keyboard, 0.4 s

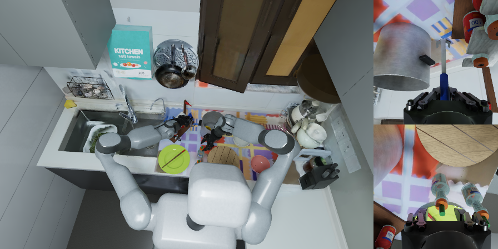R 128 1211 569, -42 91 -5, 12 0 -99, 55. L 56 1151 769, 56 52 64, -76 0 65, 17. Camera 1349, 2 85 52, 100 -2 0

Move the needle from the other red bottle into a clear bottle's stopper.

L> d27 f16 w34 k1 j1 x14
